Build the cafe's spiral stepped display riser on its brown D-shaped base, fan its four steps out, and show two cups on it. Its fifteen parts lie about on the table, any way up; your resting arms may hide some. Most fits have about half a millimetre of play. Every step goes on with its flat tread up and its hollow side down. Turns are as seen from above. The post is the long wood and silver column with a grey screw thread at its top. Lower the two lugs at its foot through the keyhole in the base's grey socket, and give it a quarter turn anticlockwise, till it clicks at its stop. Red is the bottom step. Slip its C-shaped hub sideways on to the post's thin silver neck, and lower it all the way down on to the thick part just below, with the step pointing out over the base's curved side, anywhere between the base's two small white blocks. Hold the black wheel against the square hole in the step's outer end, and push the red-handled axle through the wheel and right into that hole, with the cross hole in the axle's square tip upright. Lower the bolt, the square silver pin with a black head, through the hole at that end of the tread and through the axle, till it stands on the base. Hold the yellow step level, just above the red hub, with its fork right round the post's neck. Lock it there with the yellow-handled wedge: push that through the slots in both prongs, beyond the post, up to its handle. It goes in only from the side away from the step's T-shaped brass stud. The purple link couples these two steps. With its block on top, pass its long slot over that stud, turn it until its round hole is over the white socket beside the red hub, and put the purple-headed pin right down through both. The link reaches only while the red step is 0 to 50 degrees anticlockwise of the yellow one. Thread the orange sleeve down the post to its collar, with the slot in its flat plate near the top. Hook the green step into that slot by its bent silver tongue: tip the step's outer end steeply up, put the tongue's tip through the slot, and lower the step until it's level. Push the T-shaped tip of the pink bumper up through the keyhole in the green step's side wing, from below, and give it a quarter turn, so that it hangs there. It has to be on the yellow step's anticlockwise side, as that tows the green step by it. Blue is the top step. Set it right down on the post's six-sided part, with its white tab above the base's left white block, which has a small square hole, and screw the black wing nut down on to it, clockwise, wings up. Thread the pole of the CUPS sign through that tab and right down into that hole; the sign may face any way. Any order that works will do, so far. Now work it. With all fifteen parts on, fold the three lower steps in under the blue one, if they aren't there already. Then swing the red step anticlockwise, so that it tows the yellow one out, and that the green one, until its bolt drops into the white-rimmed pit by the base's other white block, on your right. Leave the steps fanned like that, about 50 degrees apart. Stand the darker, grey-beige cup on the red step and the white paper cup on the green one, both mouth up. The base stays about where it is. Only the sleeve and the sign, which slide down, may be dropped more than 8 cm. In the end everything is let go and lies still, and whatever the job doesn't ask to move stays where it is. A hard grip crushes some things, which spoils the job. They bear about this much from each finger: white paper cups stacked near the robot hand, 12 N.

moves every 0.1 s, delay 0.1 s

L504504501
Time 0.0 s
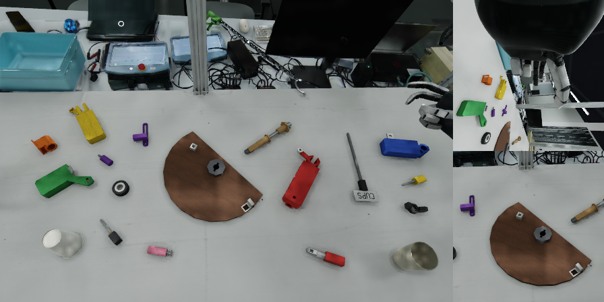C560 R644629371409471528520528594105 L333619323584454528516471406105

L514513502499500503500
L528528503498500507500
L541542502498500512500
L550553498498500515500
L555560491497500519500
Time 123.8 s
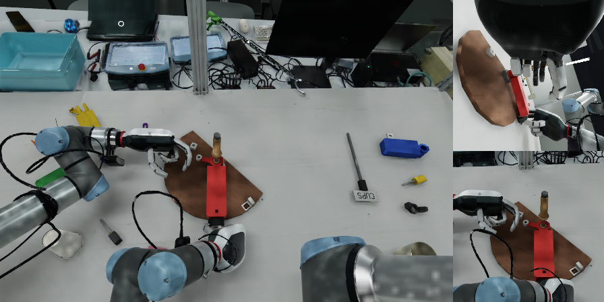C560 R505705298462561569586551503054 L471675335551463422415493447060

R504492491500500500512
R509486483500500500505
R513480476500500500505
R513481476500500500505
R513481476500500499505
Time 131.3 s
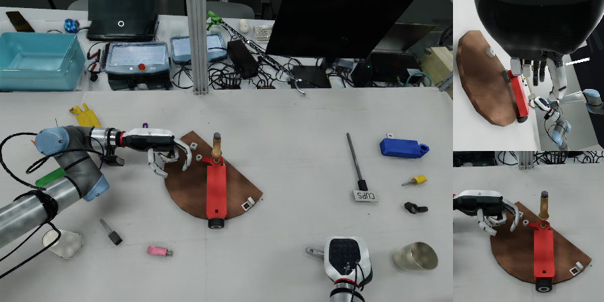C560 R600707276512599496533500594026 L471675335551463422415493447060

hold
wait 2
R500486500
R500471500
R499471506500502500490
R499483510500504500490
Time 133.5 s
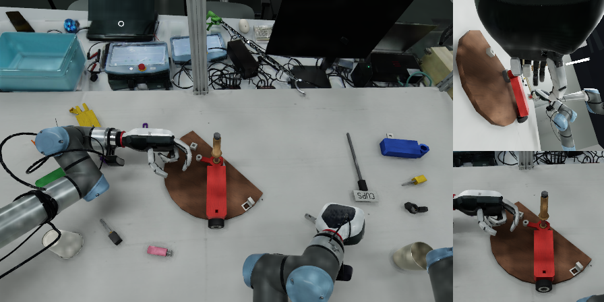C560 R596696295509599493560500580026 L471675335551463422415493447060

R497501516500507500490
R497501515500507500490
R496501516500507501490
R496500517501508500490
R496500517501508500490
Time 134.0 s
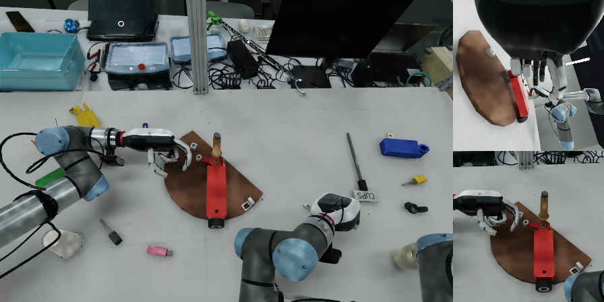C560 R595696302508599492568500573026 L471675335551463422415493447060

R496500517500508500490
R496501516500507501490
R496501516500506500490
R497502515501506500490
R497501514500506500490
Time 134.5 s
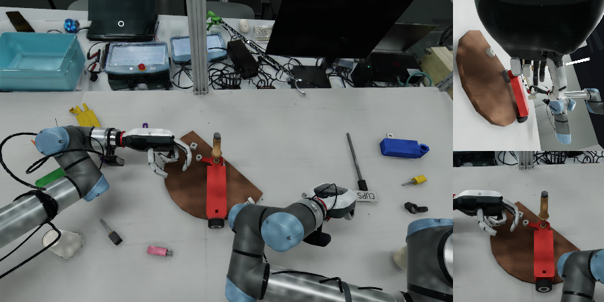C560 R593697309507599492576500565026 L471675335551463422415493447060

R497501513500506501490
R497501512500505500490
R497502511501505500490
R498501510501504500490
R498501509500504501490
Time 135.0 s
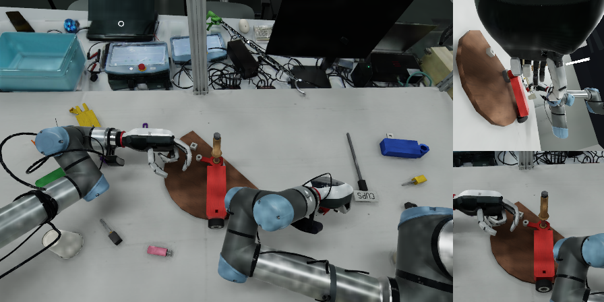C560 R592697314507599492581500558026 L471675335551463422415493447060

R498500508
R498503505500502500490
R499504503
R500506502
R499505502
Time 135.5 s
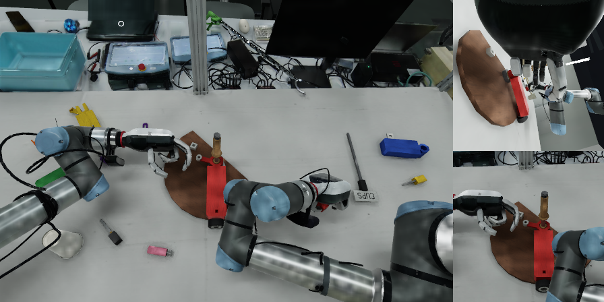C560 R592698316506599491583500555026 L471675335551463422415493447060

R499505502
R499504501500501500490
R500504501
R499504501
R500503502
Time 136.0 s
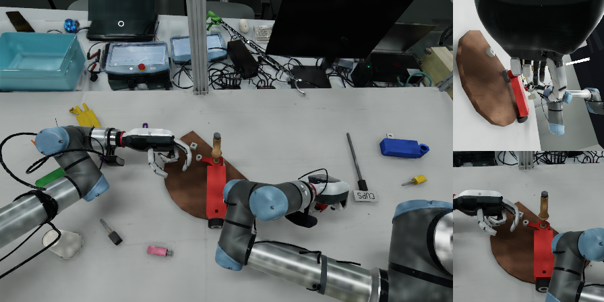C560 R592700317506599491584500555026 L471675335551463422415493447060

R499503502
R500502502
R500503502
R500502501
R500503501
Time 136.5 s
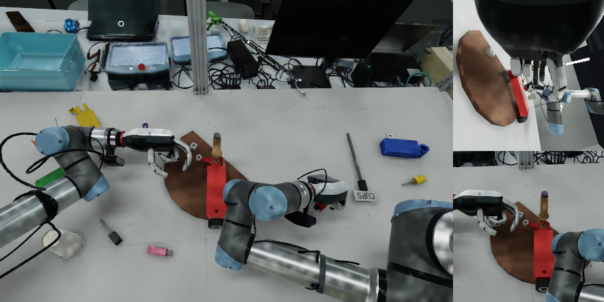C560 R591702317506599491584500555026 L471675335551463422415493447060

R499503501500501500490
R499503501
R499503501
R500502502
R500502502
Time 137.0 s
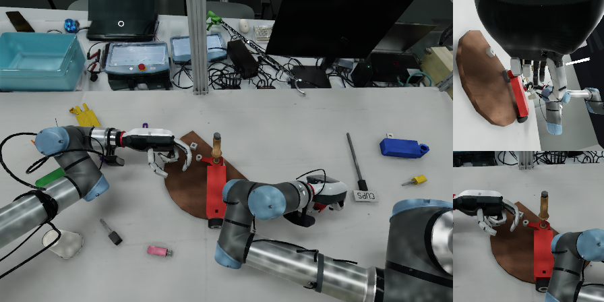C560 R591703317506599491584500554026 L471675335551463422415493447060

hold
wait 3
R500501501
R500502500
R500502500
R500503500
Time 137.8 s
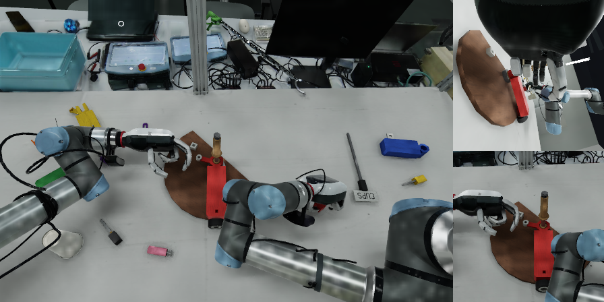C560 R591703318506599491584500554026 L471675335551463422415493447060

R499503500
R499503500
R499503499
R500503499
R500503499
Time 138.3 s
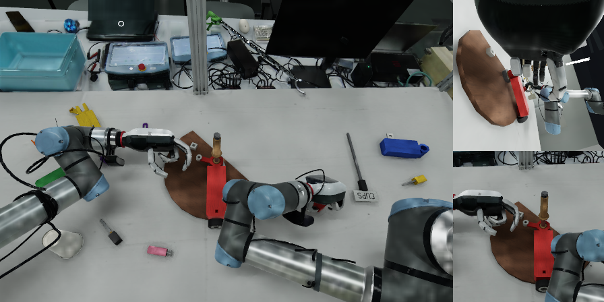C560 R591704318506599491584500554026 L471675335551463422415493447060

R499503499
R499504499
R499504499
R499504499
R499504499
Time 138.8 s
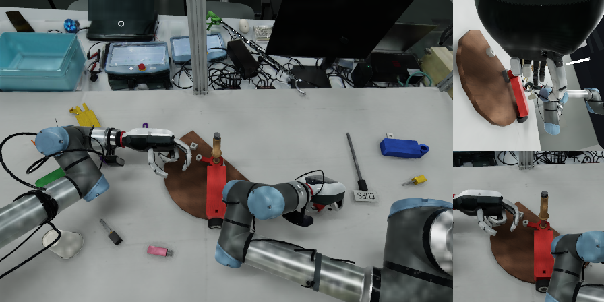C560 R592706318506599491584500554026 L471675335551463422415493447060

R499504498
R499503498
R499502498
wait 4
R500501499500500500514
R500501499500500500510
